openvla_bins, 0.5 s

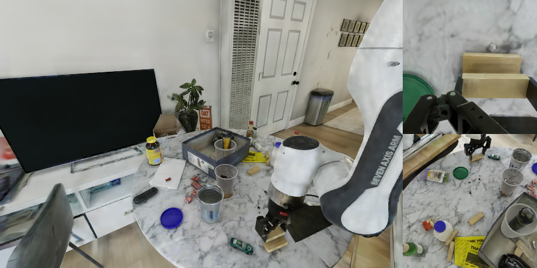R 234 325 522, 2 89 45, -94 17 -30, 74. Camera 567, -3 -90 -44

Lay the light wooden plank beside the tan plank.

127 144 143 128 130 130 97
